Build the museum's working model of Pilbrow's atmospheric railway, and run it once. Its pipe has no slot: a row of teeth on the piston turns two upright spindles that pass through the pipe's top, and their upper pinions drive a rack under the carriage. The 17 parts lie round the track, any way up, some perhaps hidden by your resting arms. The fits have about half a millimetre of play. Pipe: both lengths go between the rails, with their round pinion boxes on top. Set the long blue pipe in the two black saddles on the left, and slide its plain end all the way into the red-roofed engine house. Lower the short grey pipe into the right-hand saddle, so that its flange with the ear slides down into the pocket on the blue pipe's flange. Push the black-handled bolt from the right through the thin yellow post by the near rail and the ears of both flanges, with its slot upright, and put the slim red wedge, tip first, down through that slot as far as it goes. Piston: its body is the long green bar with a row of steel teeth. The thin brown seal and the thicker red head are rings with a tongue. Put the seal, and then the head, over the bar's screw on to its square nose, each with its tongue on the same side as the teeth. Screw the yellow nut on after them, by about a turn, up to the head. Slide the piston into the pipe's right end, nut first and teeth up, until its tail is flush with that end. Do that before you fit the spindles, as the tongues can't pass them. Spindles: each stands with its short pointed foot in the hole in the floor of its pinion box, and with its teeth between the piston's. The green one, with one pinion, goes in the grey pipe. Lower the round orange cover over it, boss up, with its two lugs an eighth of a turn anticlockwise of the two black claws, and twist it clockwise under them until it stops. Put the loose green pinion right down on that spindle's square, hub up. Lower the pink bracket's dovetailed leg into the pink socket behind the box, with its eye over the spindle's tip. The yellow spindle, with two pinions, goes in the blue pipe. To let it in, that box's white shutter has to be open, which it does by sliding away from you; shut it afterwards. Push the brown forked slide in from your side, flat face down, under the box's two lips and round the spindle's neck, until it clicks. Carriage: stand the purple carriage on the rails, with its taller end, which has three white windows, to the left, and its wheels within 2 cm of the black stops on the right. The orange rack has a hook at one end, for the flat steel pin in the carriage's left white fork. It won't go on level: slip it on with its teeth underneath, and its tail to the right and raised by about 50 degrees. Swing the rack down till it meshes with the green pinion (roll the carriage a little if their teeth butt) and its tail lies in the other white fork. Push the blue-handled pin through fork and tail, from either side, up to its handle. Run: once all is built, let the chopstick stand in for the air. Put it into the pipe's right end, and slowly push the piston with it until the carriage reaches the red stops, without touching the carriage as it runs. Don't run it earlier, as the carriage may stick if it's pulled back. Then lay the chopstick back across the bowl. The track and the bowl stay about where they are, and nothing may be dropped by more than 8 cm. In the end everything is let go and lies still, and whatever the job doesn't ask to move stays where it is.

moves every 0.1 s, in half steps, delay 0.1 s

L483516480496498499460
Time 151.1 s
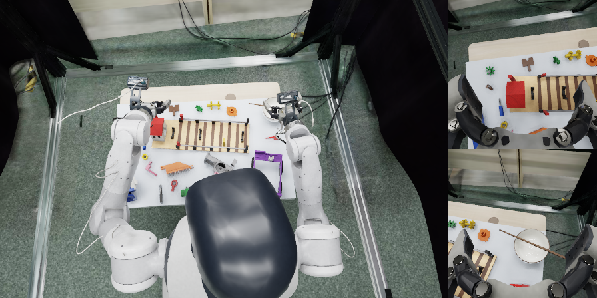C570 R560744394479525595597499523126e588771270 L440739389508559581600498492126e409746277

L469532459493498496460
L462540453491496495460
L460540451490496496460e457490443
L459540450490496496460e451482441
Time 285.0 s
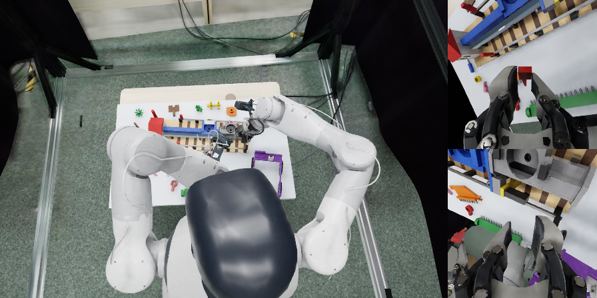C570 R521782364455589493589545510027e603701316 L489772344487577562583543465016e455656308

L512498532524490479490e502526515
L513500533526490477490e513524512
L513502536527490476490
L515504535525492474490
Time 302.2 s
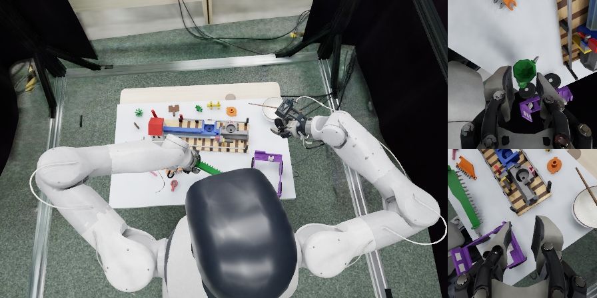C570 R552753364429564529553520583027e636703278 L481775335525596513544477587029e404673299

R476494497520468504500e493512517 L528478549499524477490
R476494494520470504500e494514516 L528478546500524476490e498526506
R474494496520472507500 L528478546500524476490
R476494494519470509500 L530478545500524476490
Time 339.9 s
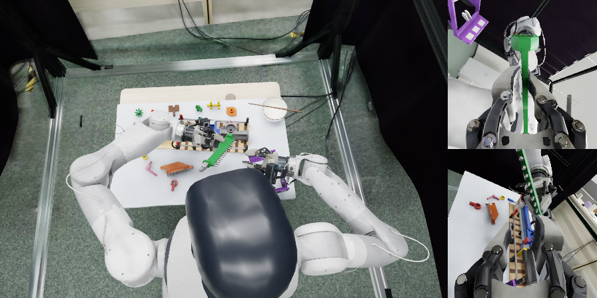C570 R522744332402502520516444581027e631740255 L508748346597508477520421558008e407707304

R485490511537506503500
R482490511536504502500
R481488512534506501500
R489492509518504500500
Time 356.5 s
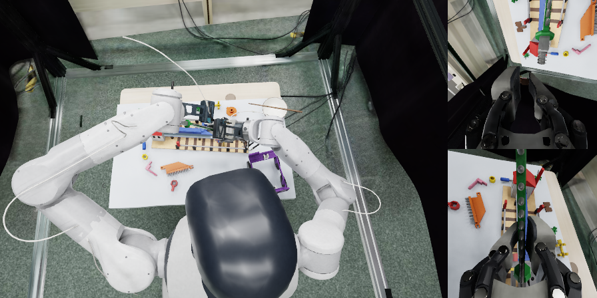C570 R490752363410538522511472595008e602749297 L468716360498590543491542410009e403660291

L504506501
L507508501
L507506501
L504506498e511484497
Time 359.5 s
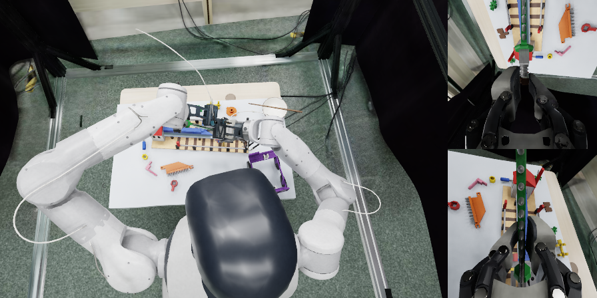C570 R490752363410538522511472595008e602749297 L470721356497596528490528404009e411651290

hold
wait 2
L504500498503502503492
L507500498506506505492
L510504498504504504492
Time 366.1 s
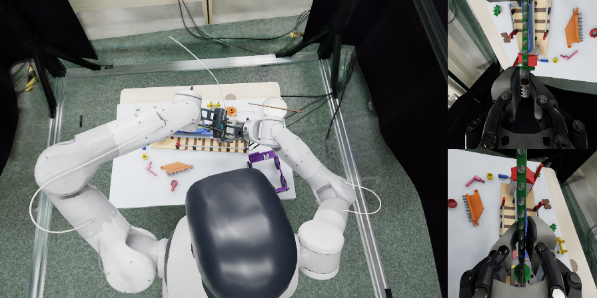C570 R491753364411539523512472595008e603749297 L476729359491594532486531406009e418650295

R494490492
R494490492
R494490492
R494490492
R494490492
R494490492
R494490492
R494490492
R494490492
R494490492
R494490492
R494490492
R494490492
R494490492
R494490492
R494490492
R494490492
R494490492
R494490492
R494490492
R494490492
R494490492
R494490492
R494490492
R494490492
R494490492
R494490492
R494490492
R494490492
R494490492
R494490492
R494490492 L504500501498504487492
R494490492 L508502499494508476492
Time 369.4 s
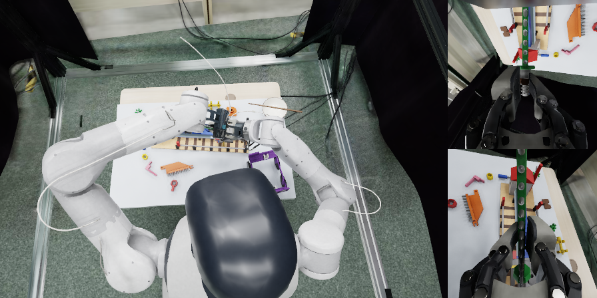C570 R491753364411539523513472595008e603749297 L476729359488594532486531406009e421649296

R492492491 L507502498496504483492
R492492491 L504502498498500493492
R492492491 L504502498
R492492491 L504502498
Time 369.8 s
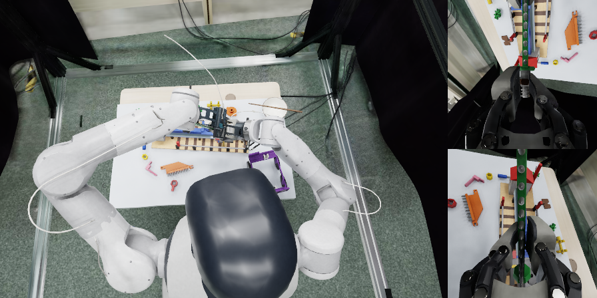C570 R491753364411539524513472595008e603749297 L476729359497595531486530406009e417650295

R492492491 L504502498
R492492491 L504502498
R492492491 L504502498
R492492491 L504502498
R492492491 L504502498499500499514
R492492491 L504502498499500499510
R492492491 L504502498500500500507
hold
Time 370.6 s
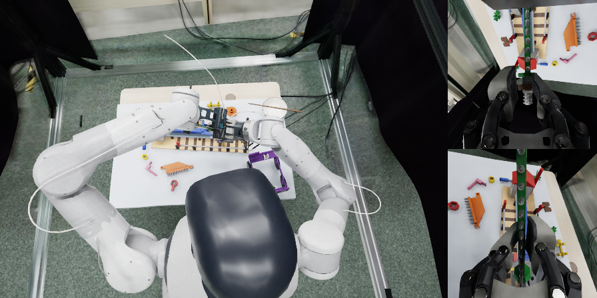C570 R490752363410538522512472595008e603749297 L477729359497595530486530405019e417651295

hold
hold
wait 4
L479486497500500500530
L458474493500500500530
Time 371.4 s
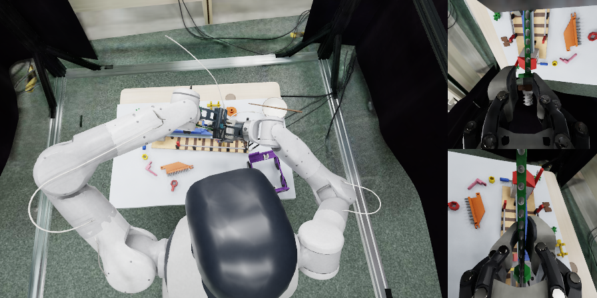C570 R490752363410538522511471595008e603749297 L476729358497595530486530406024e416651294

L441468488501500499519
L437470484
L440474487
L450502477496516504500
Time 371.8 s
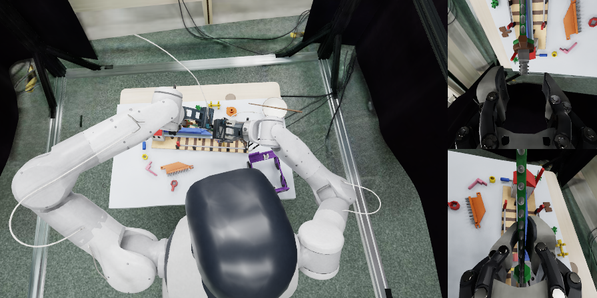C570 R490752363410538522511472595008e602749297 L465723356498595531486530406047e407651287

L456528469492530509500
L469552462489534509500
L479562463489534509500
L489566461488534508500
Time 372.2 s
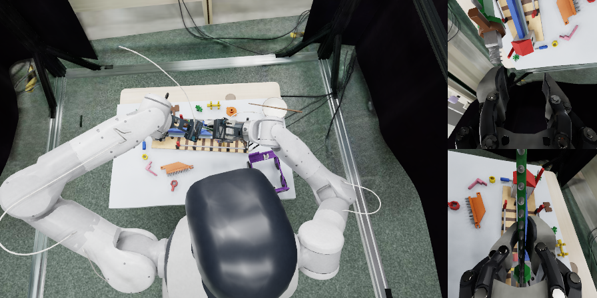C570 R490752363410538522511472595008e602749297 L457728351497596528465525410047e400655283

L494566465489534506500
L495568466489536506500e533444484
L485566465488536511500e531454493
L482564466488532511500
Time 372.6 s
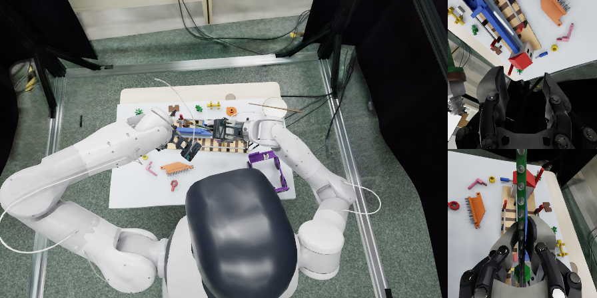C570 R490752363410538522511472595008e602749297 L456741345500597523440518422047e401654283

L490566467488532508500
L495570463488534505500
L494570462488534505500
L495568461488534505500e504512517
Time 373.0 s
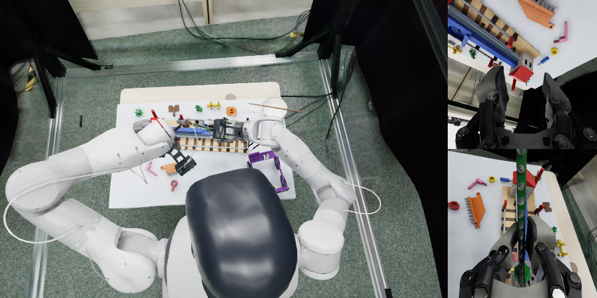C570 R490752363410538522511472595008e602749297 L455754340499598517421510439047e402655285

L495568461489534503500e517500520
L492568464489534506500
L489568464488534505500
L492568464489534503500
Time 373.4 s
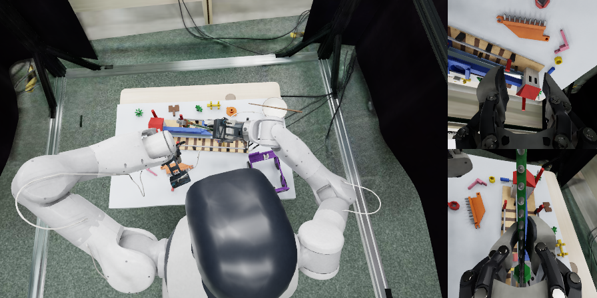C570 R490752363410538522511472595008e602749297 L454767334499599512408504462047e404657289

L492568464489534503500e540494533
L494568462489534503500e548494537
L485566468489534506500
L488568468489534503500
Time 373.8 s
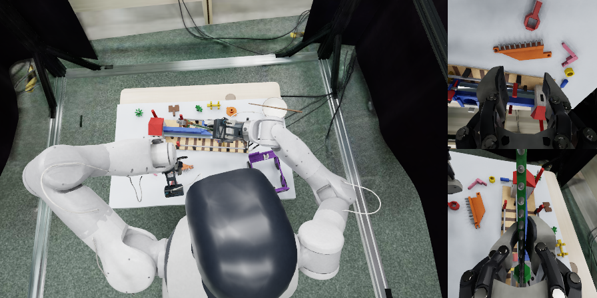C570 R490752363410538522511471595008e602749297 L454780328500600506401501488047e410658296

L490564472490532502500
L492542479493518502500
L492534485494512500500
L495534488494516500500
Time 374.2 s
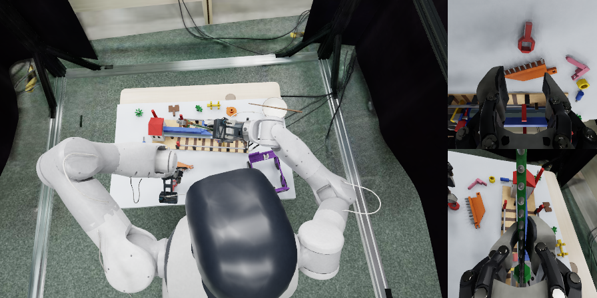C570 R490752363410538522511471595008e602749297 L453791324500600501400500507047e414662301

L494534486496514502500
L495528488496510502500
L495518490497506500500
L496516496
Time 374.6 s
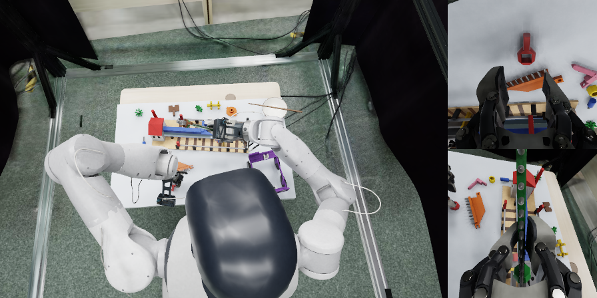C570 R490752363410538522511471595008e602749297 L452796322500600499401500517047e417665304

L496516499
L496518499
L499516499
L497516497
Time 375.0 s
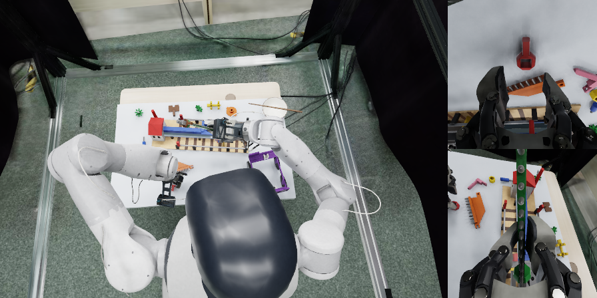C570 R490752363410538522511471595008e602749297 L452799322500600499402500518047e417667306

L499514499
L499508499
L499504499
hold
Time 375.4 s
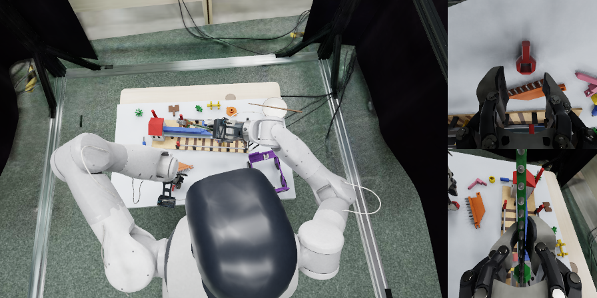C570 R490752363410538522511471595008e602749297 L452801322500600499402500518047e417669307

hold
L497506500497498503500
L496512502498498506500
L497510500
L499510499
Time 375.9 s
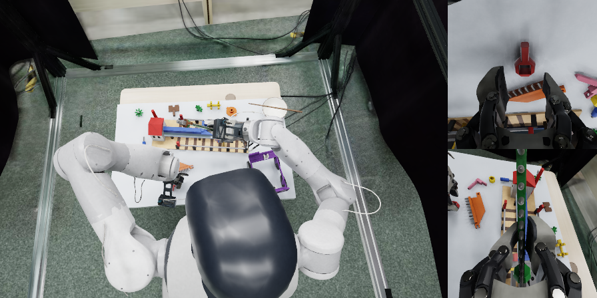C570 R490752363410538522511471595008e602749297 L452803322498600498401498517047e419670308

L499514499
L499512499
L499512499
L499514501
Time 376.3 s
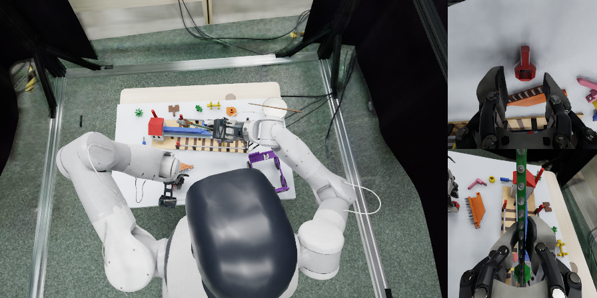C570 R490752363410538522511471595008e602749297 L452805322498600498401498517047e419672309

L499512499
L499510499
L499510499
L500506500
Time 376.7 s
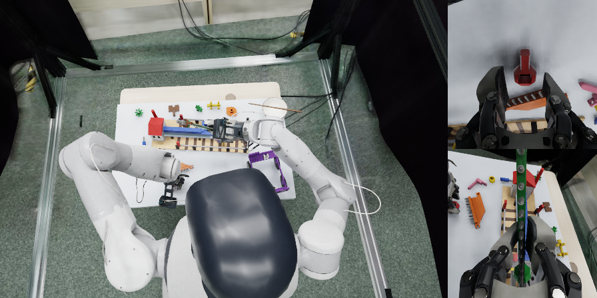C570 R490752363410538522511471595008e602749297 L452807322498600498401498517047e419673309

hold
hold
hold
L499502499500500500460
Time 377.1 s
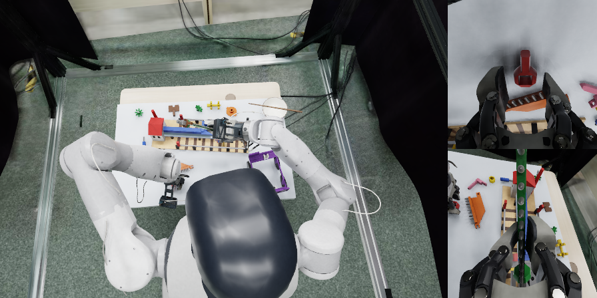C570 R490752363410538522511471595008e602749297 L452808322498600498401498517047e420674310

L499502499500500500460
L499500499500500500465
L499500499500500500472
L499500499500500500472
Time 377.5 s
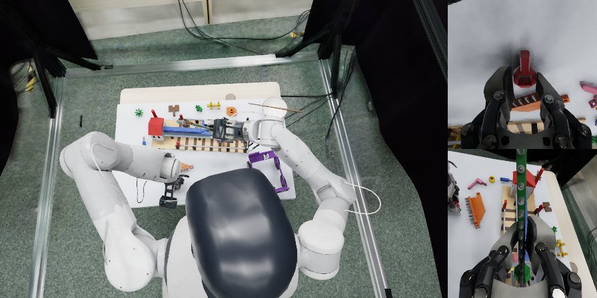C570 R490752363410538522511471595008e602749297 L452808322498600498401498517029e419674309

L499500499500500500472
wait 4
L499474501
L499448501500498500490
L504426514502484491490
L505416518505470486490
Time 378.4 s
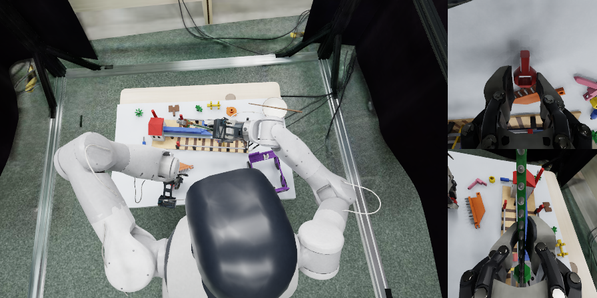C570 R490752363410538522511471595008e602749297 L451801321499600497401499514029e417669306

L506414524506466481490
L507414522505466483490
L506414524503466481490
L507412525503466481490
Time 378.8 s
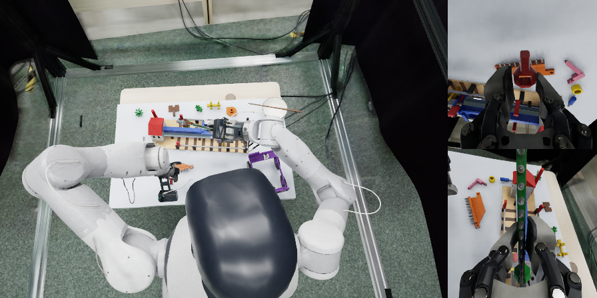C570 R490752363410538522511471595008e602749297 L453784325511599500401511490029e406660294

L506412527502466483490
L506414527500468482490
L504414525499468480490
L503414527499466480490
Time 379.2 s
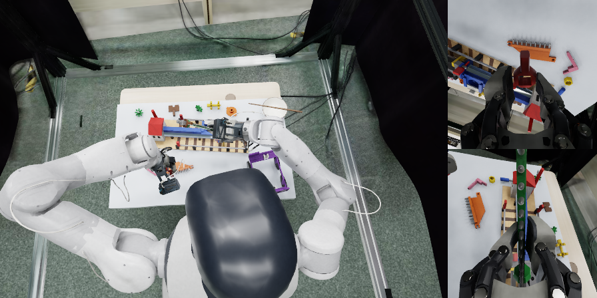C570 R490752363410538522511471595008e602749297 L454767328524597503409524466029e398656281

L503412530499466480490
L504412528496468480490
L504412528496468480490
L503412530496468480490
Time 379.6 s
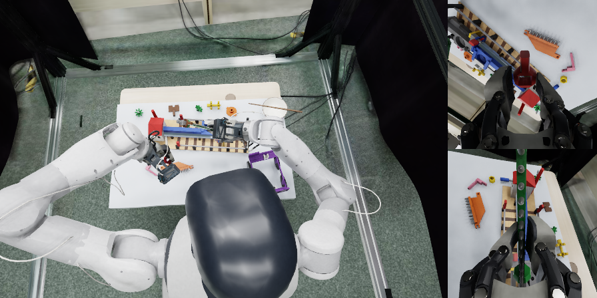C570 R490752363410538522511471595008e602749297 L455750332537593506424534444029e392656270

L504412528493470481490
L504412528493470481490e507476471
L503412532492470479490e517466478
L499416534490470481490
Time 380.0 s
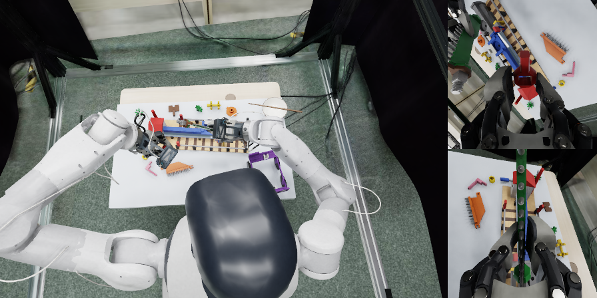C570 R490752363410538522511471595008e602749297 L457733337549586510445539426029e391654264

L501422544490470481490
L505426552490472481490
L508448563489474482490e549456530
L510472567488476484490e556456545
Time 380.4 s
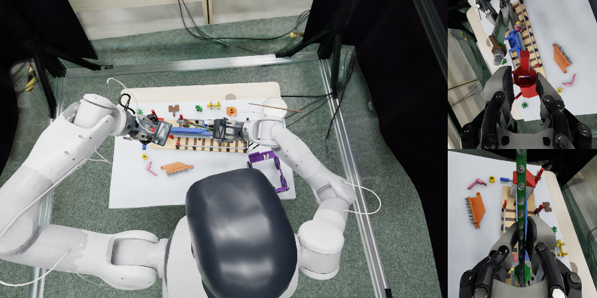C570 R490752363410538522511471595008e602749297 L459718345560579514468539414029e395650264

L500492551490482491490
L504502544492486491490
L511506539491488489490
L512508535492490491490e539486537
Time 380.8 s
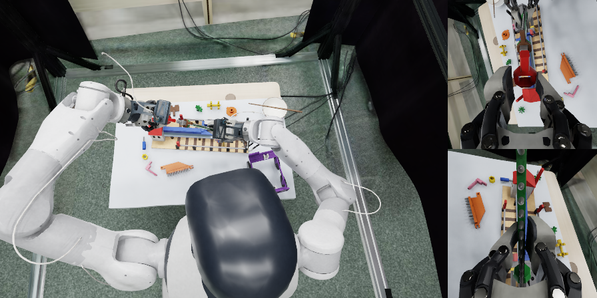C570 R490752363410538522511471595008e602749297 L460715356565574516483535408029e403645272

L510506528494492492490e540482530
L501508520496494499490
L503510511
L509510508
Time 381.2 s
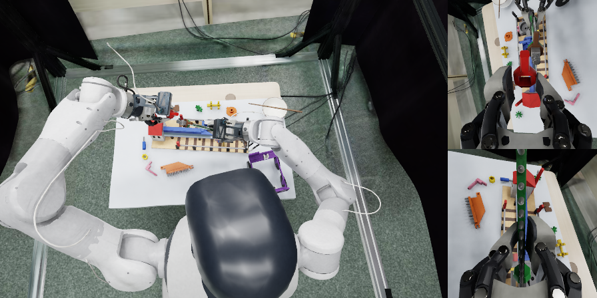C570 R490752363410538522511471595008e602749297 L462717360568572517490532406029e408643277

L512510505e523490513
L512510505e526488513
L507512504
L509510502
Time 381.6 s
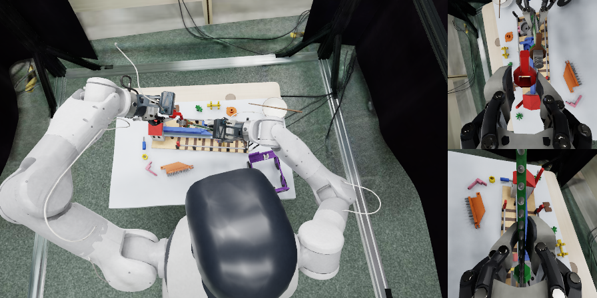C570 R490752363410538522511471595008e602749297 L464719361568572517490532406029e412641279

L507506501
L504502501e510496504
hold
hold
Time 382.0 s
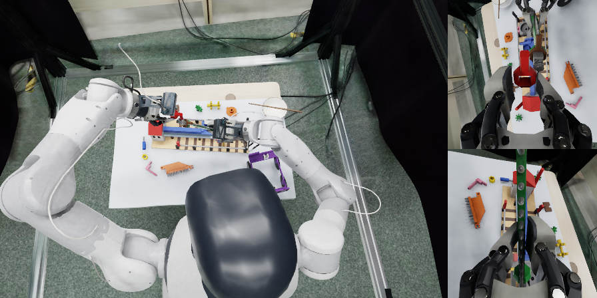C570 R490752363410538522511471595008e602749297 L465720361568572517490532406029e413641280

L501496501
L501496501
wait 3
L501502493498500496490
L501504487498500493490
L498508485
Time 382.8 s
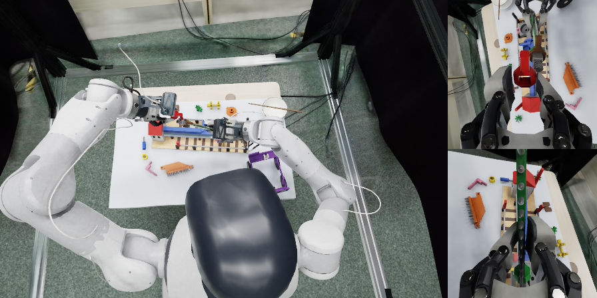C570 R490752363410538522511471595008e602749297 L465720361569571516490532406029e413641280

L498508485498502496490
L498506485
L499508486498502496490e506496500
L499506489e511492502
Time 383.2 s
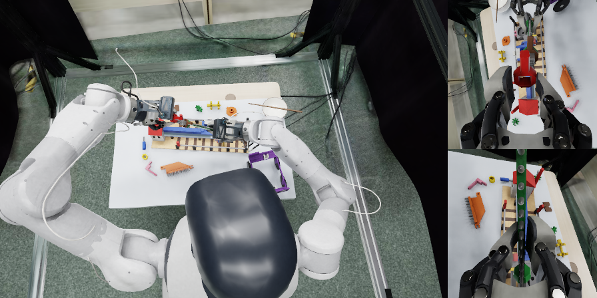C570 R490752363410538522511471595008e602749297 L465721358571568515490531406029e411642279

L495506493
L498502496
hold
hold
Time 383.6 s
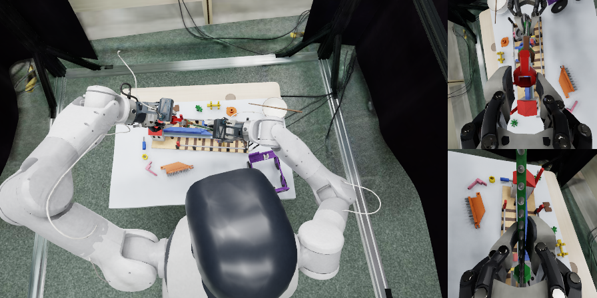C570 R490752363410538522511471595008e602749297 L464722357572568515490531405029e412641279

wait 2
L501504499
L503506500
L506508500
L510512501
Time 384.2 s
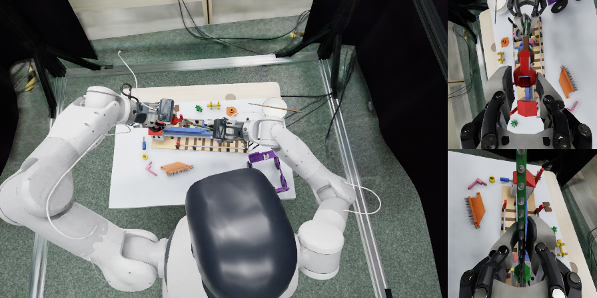C570 R490752363410538522511471595008e602749297 L465722357572568515490531406029e412641279

L508510499
L508510499e515494508
L509512502e516494509
L506512500
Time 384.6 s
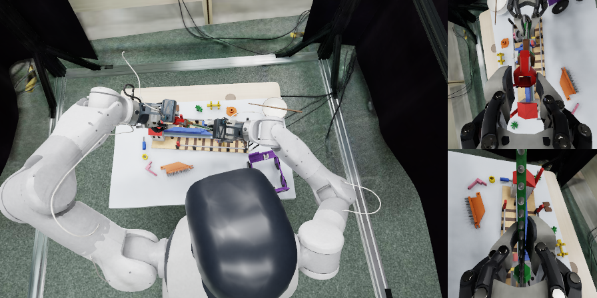C570 R490752363410538522511472595008e602749297 L467724357572568515490531406029e414641280

L506510500
L508512499
L506510500
L508510499
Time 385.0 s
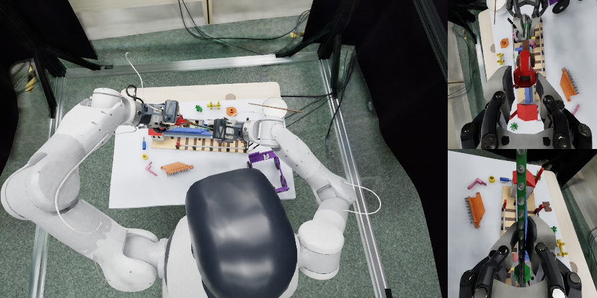C570 R490752363410538522511472595008e603749297 L468726358572568515490531406029e415641281

L510512501
L510514501
L510514501
L510514501
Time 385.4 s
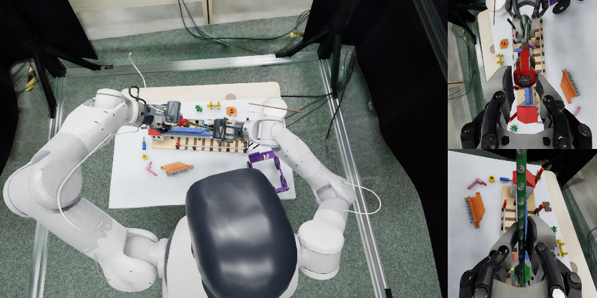C570 R490752363410538522511472595008e603749297 L469727358572568515490531406029e416641283

L510512501
L508512499
L508512499
R499496499 L507508498
